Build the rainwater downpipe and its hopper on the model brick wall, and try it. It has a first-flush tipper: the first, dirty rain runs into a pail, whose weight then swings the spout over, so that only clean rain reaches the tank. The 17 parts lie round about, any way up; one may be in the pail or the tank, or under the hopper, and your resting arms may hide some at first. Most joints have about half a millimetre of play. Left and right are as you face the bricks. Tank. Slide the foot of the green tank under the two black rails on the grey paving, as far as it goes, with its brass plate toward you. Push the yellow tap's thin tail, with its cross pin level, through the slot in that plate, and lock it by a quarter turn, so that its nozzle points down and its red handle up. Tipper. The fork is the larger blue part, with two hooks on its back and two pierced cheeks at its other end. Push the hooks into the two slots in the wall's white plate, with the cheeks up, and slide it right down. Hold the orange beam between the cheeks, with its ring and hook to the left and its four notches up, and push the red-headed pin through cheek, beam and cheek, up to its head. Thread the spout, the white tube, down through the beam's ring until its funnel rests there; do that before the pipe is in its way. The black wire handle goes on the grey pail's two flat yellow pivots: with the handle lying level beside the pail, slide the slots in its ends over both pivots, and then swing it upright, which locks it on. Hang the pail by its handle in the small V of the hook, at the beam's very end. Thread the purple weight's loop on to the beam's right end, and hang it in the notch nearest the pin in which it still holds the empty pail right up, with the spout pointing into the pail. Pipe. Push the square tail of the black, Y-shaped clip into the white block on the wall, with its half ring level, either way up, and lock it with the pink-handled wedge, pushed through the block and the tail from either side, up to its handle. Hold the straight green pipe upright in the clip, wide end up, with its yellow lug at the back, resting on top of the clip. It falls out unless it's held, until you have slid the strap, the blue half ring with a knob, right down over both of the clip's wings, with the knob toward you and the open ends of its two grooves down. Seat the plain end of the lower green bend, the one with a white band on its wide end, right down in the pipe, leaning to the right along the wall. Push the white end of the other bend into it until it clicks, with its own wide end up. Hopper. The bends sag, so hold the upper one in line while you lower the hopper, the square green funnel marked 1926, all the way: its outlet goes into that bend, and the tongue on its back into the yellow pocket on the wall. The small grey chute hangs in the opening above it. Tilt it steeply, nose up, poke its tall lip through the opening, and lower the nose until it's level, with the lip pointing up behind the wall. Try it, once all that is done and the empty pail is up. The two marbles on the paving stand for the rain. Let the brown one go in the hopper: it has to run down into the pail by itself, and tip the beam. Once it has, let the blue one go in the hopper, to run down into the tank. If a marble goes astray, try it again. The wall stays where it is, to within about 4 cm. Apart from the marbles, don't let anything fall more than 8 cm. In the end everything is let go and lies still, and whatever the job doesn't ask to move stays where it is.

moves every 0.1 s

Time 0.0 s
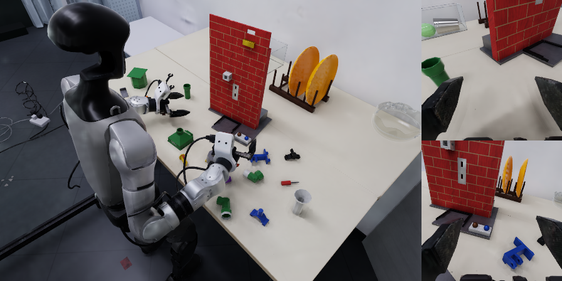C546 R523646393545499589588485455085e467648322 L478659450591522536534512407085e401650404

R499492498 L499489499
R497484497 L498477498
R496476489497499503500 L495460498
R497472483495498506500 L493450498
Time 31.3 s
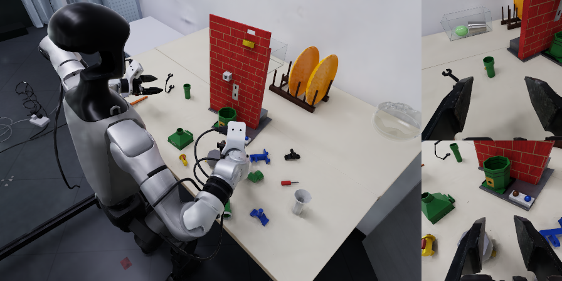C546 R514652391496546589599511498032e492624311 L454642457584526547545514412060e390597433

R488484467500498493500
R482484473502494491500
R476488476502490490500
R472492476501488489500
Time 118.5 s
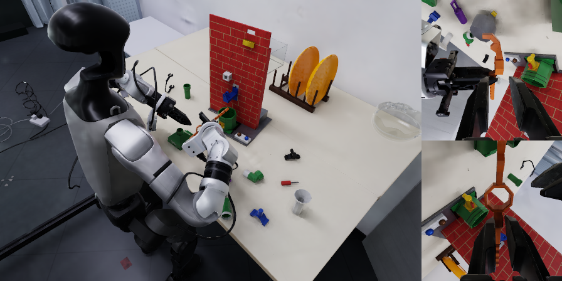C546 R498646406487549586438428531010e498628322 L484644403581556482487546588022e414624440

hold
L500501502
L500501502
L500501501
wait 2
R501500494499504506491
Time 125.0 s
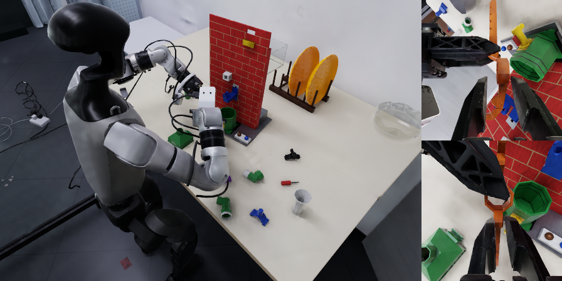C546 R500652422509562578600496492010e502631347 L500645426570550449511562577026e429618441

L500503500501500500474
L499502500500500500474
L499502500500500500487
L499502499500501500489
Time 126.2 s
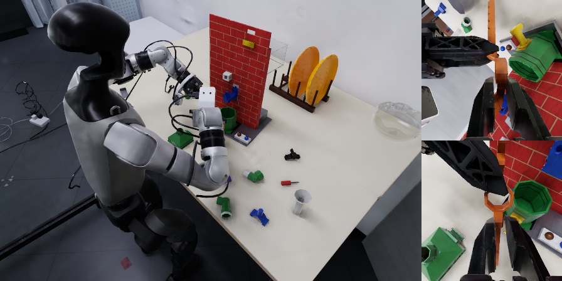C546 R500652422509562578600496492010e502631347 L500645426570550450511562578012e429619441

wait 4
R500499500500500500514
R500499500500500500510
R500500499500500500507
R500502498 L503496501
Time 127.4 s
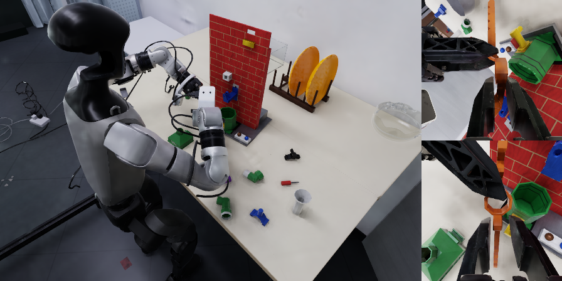C546 R500651422508562578600496492019e503631347 L500646426570551449511562578012e429619441

R499496493
R498491487
R497487483
R497485482
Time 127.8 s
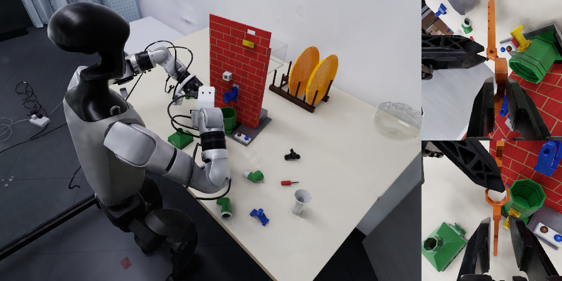C546 R499648418509562578600496492019e503630344 L500645426570551449511562577012e429619441

R497486483
R496488485
R497493492
R498497497e503493496
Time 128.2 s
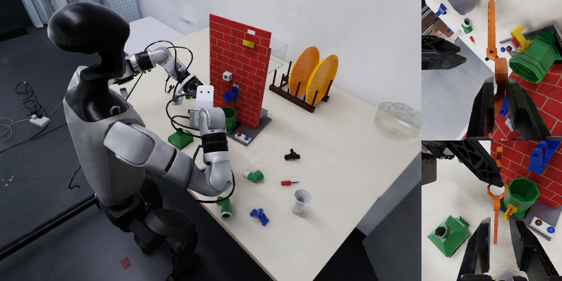C546 R499645414509562578600496492019e504628341 L500645426570551449511562577012e429619441

Re503494498
hold
hold
hold
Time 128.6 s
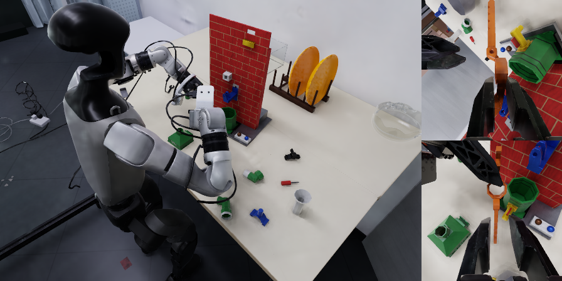C546 R499645413509562578600496492019e505627340 L500645426570551449511562577012e429619441

hold
hold
hold
hold
R511497502502501498500 L493500505494498500490
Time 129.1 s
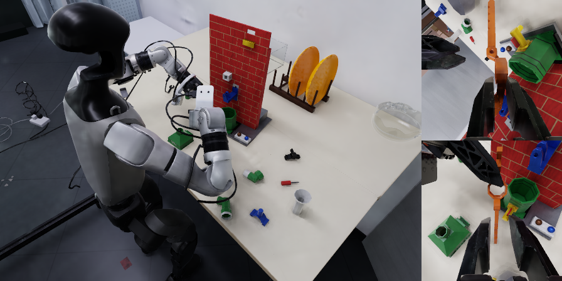C546 R498644414508562578600497493019e505627340 L500645426570551449511563577012e428619441

R521493505504503496500 L487501510487495500490
R539484509509505490510 L476501518475490499490
R549479512512505486510 L470499523468486498490
R554473510512498476506 L464494530466481494490
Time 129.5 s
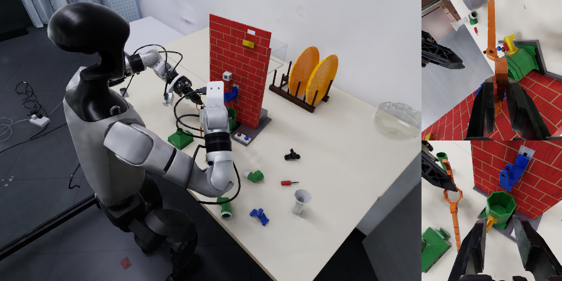C546 R510639417516552584599487489029e505625338 L490648433577536447501582557012e419621441

R552471507510492470500 L462490533467477491490
R540477502503484465500 L461484532472473488490
R528482500498480464500 L462479530476470487490
R520495493490479465500 L473474517483469489490
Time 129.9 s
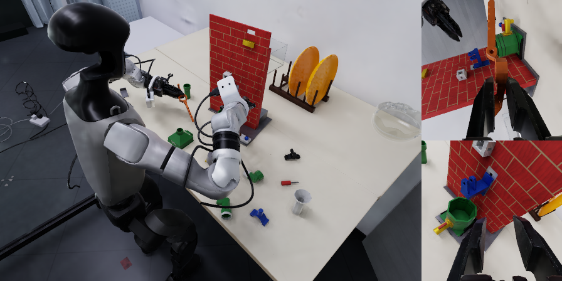C546 R523633418519542588589455502029e507617333 L476648443592516465494596528012e402624437

R517504489485479467500 L485471507488469490490
R517514484479481469500 L507470502485470487490
R518520480476482470500 L522474502481470483490
R520526474473484472500 L538479496477478480490
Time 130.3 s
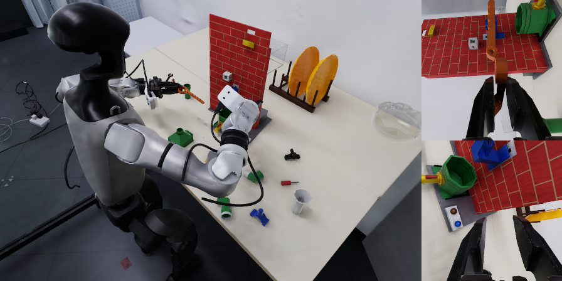C546 R530637412516557580559429539029e508610330 L477639444600495504505600504012e392632426

R522529470472485473500 L545486488477487481490
R525532465470487474500 L540493484482495486490
R527532462468488475500 L530499484486498491490
R529532457466489477500 L514505490493499497490
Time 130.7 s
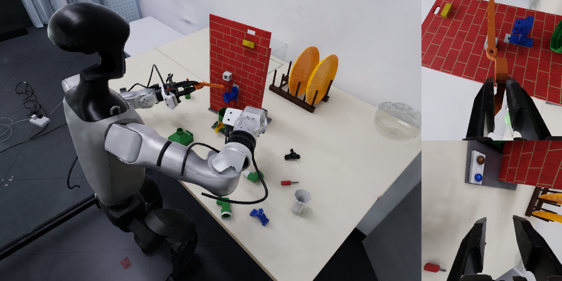C546 R537646402522575563531434568029e508607330 L490634442596479516524596486012e402643421

R530531453465489478500 L506506493497500500490
R531528448464490480500 L500505495
R531525445464490481500 L500503495
R530521445465491483500 L500502494
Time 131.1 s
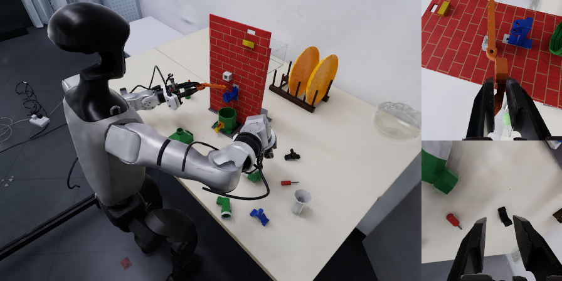C546 R547657383537589528504468595029e508605331 L491635441596479517524596484012e403644421

R528519446466492484500 L500502494
R523513457473494487500e500505500 L499502495
R518509467480496490500 L500501496
R511504483489498495500 L500500498
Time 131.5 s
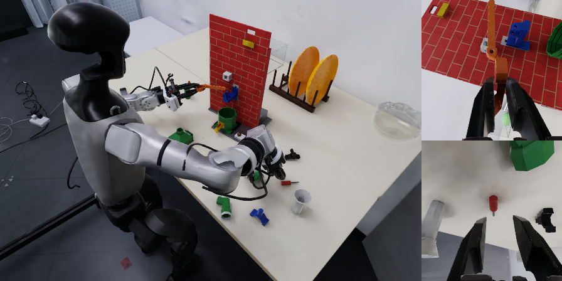C546 R553663369547588505494497600029e508606331 L491636440596479517524596483012e403644420

R507499493496499497500
R503499498
R503498499
R503498499
R503498499
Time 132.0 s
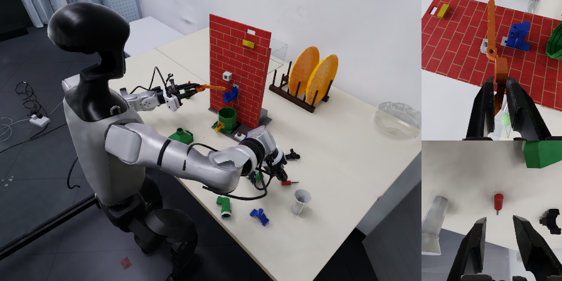C546 R555663368549587502493501600029e508606331 L491636440596479517524596483012e403644420

R502498499
R502499500
hold
hold
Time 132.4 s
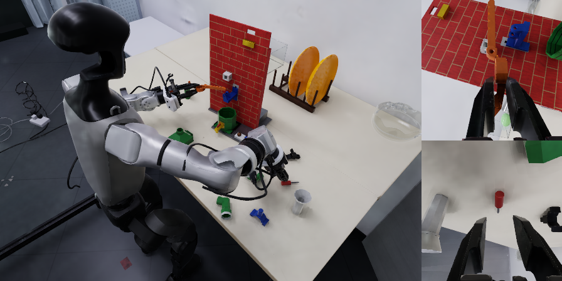C546 R555662368550587503493501600029e508606331 L491636440596479517524596483012e403644420

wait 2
R502507501
R505513502
R507517502501499500500
R508519500
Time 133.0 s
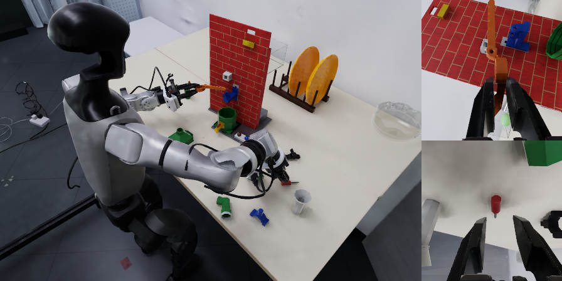C546 R557666369549587504493499600029e509608333 L491636440596479517524596483012e403644420

R508519499
R508518500
R505511498
R502506497
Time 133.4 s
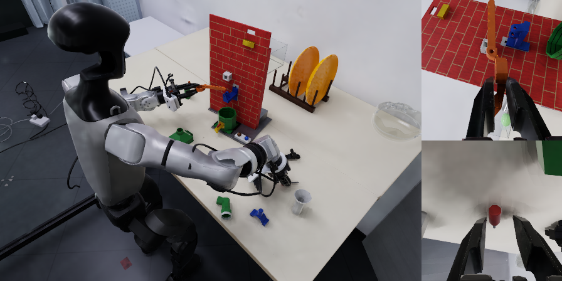C546 R559671370550587505492499600029e509611336 L491636440596479517524596483012e403644420

R500502498499499500471
R500502498499499500471
R499501499500499500485
R499501498499500500489
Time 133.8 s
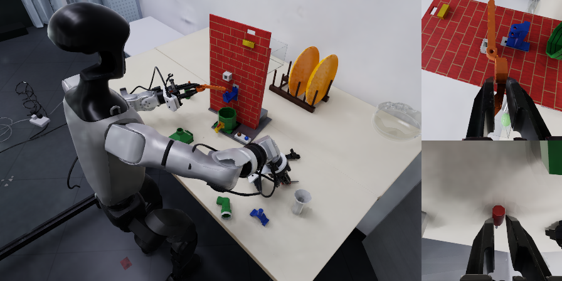C546 R559671370550587505492499600012e509612336 L491636440596479517524596483012e403644420

R499501498499500500489
R499501498499500500489
R499501499
R499501499
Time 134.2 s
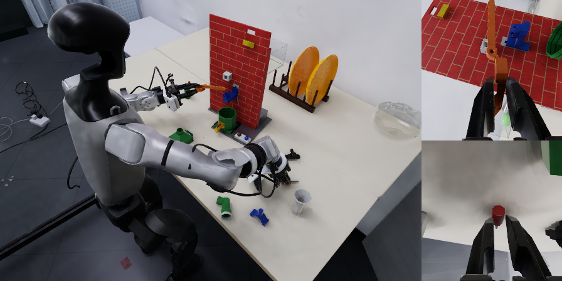C546 R559671370550586505492499600012e509611336 L491636440596479517524596483012e403644420

R499501498
R500501499
R499493499
R499485500
R500479502
R501475506503500500490
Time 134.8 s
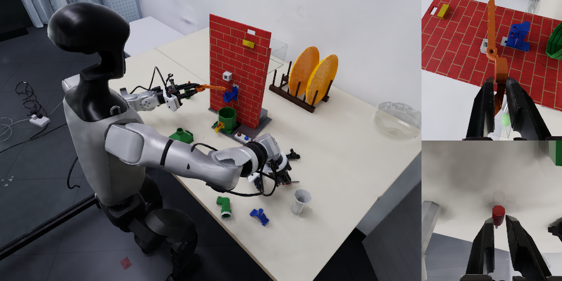C546 R559668368550587502492502600012e509609334 L491636440596479517524596483012e403644420

R501482506503500500490
R501490507503500500490
R502494506503500499490
R503494506503500499490
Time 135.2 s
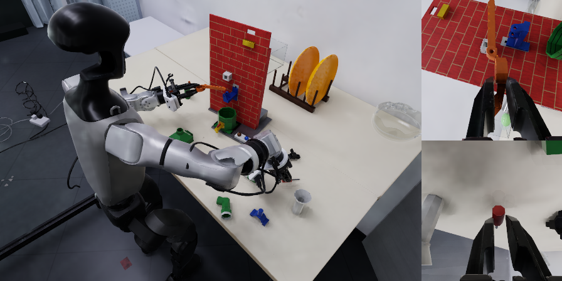C546 R559666368549587502492502600012e509608334 L491636440596479517524596483012e403644420

R502494507503500499490
R503494506503500499490
R502496505
R501497503
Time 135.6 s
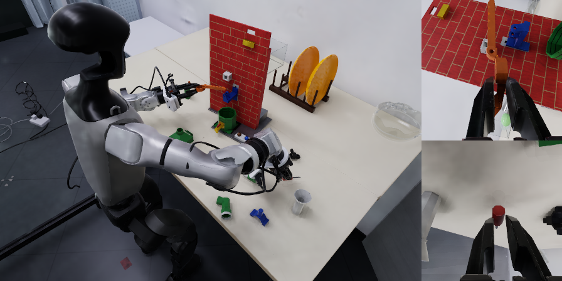C546 R559665369549587504492500600012e509608334 L491636440596479517524596483012e403644420

R501499502
hold
hold
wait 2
R492497506506497503490 L504490503501498497490
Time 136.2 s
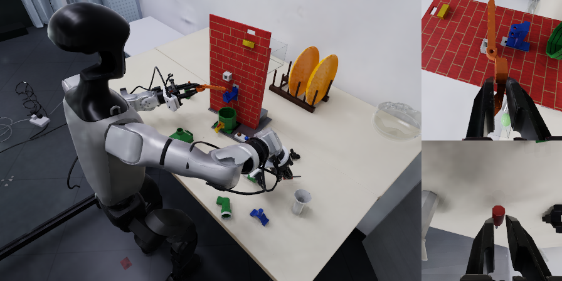C546 R559664369549587505491499600012e509607333 L491635440596479517524596483012e404644420

R484494511512495506490 L508480506503495495490
R470490519521490511490 L522480493502496497490
R461487525527487515490 L533487478500499501490
R455484530532485517490 L534503479498503503490
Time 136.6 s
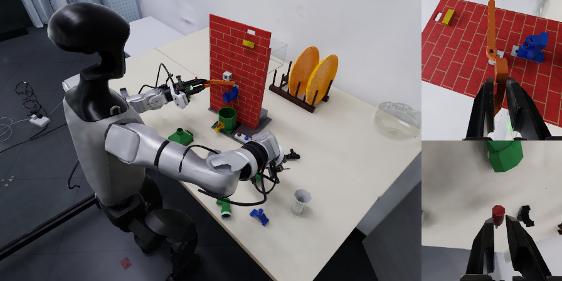C546 R550660375536588532483472594012e507605327 L499629437595476519527595485012e410646419

R452482534534483518490 L528515489498504503490
R451480534535483518490 L522521501498503503490
R451478533535483519490 L518517505
R450478532535484519490 L511510504
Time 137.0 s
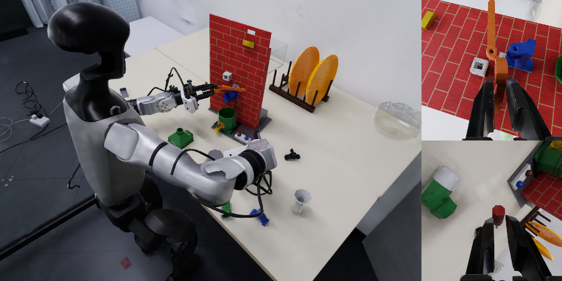C546 R533654387507570571477432570012e505604322 L506635437596479517523596484012e417646421

R451477530535484519490 L505505501
R452477529535484519490 L502500498
R452477528534483518490 L502498497
R456479524532485517490 L502498497
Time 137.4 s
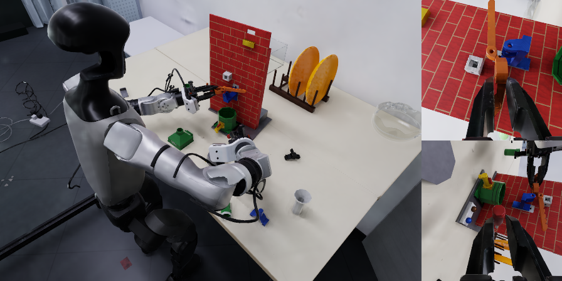C546 R516646398478533592486406530012e505609323 L507636438596480517523596483012e417646421

R460481521530486516490 L502498497
R469485515523490513490 L502498498
R477489510517492510490 L502498499
R488494504509496506490e498514503
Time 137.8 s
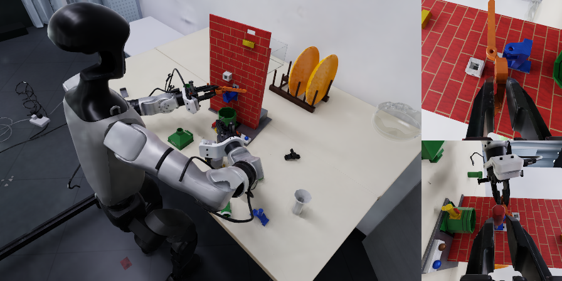C546 R505641404464503593498400503012e505616326 L507636437596479516524596483012e418646421

R495499501504498503490e498509501
hold
hold
R498499500
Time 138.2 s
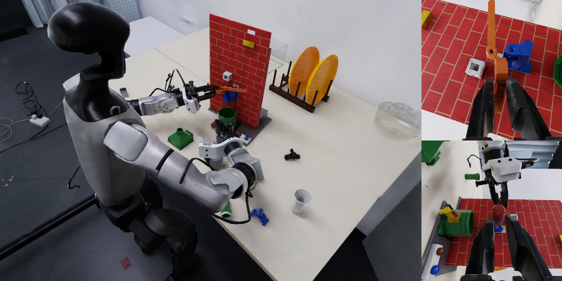C546 R505641404463501593499400501012e505618327 L507636437596479516524596483012e418646421

R498499500
R498499500
hold
hold
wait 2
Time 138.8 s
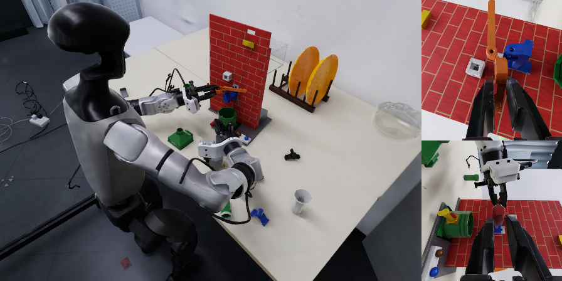C546 R504640404463500593500400500012e505618327 L507636437596479516524596483012e418646421

L500503500
L500506500
L500505499
L500503498
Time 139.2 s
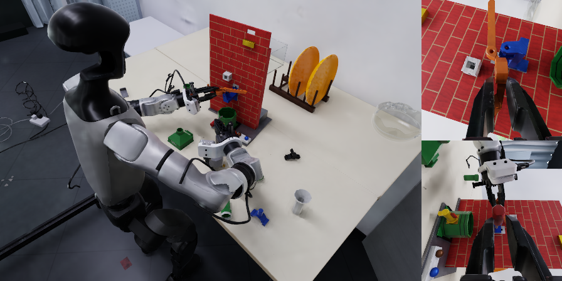C546 R504640404463500593500400500012e505618327 L507637437596479517524595482012e418646421

hold
hold
hold
hold
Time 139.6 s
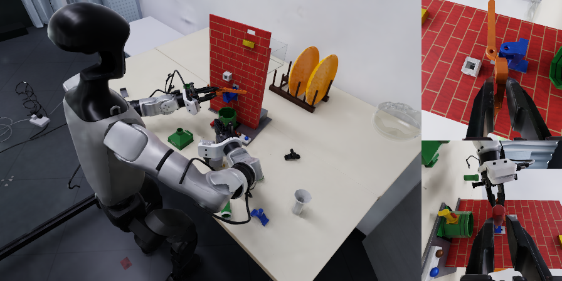C546 R504640404463500593500400500012e505618327 L507637437596479517524595482012e418646421

hold
hold
L500501500500501500490
hold
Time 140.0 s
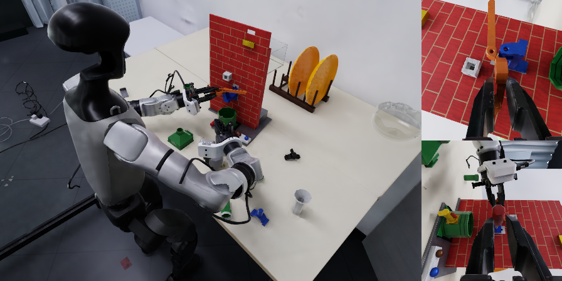C546 R504640404463500593500400500012e505618327 L507637437596479516524595482012e418646421

L500502500
L500501500501501500490
L501502500
L501503500
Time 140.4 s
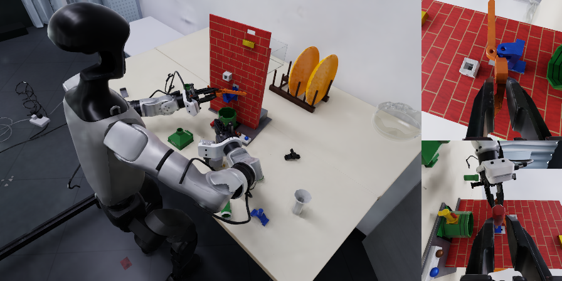C546 R504640404463500593500400500012e505618327 L507638437597479515524596482012e418646421

L501504500
L502505499
L502505499
L502505499
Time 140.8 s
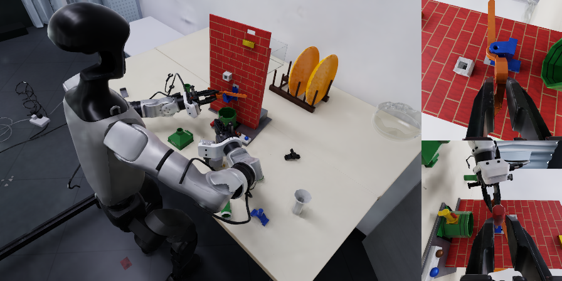C546 R504640404463500593500400500012e505618327 L508640437597479515523596482012e418646421

L502503499
L502502499
L502500499
hold
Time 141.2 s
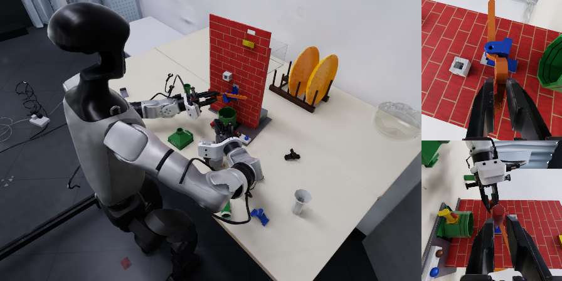C546 R504640404463500593500400500012e505618327 L508641436597479515523596482012e419646421

hold
hold
hold
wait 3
R496497511
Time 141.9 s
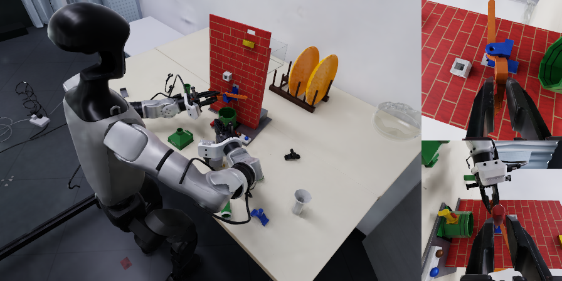C546 R504641404463501593500400501012e505618327 L508641436597479515523596483012e419646421

R492494523
R490490531
R491490531
R493491526499501500490
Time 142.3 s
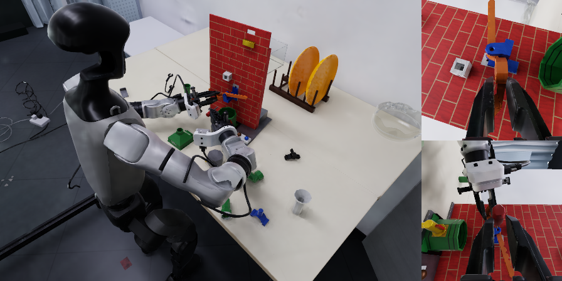C546 R501638414463501593500400501012e506620331 L508641436597479515523596483012e419646421

R496495516
R502497512
R506498512
R508499512
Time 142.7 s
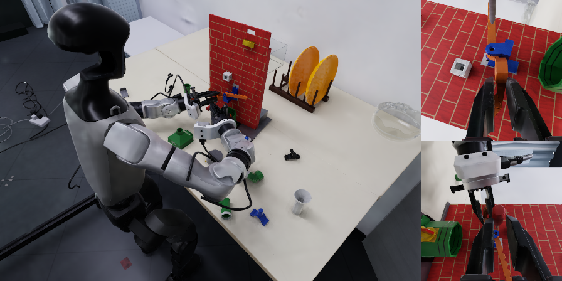C546 R501637418463501593500400501012e506621335 L508641436597479515523596483012e419646421

R507500509
R506500507
R505500507
R505499508
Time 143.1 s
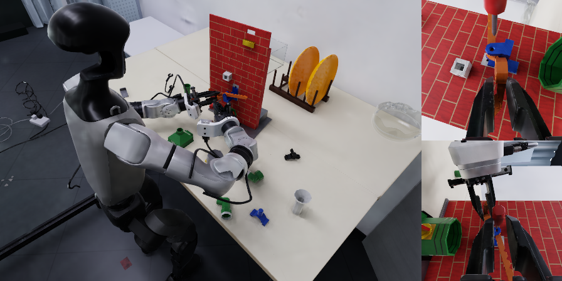C546 R504637421464501593501400502012e507621338 L508641436597479515523596483012e419646421

R505499508
R504499506
R502500503
R500499502
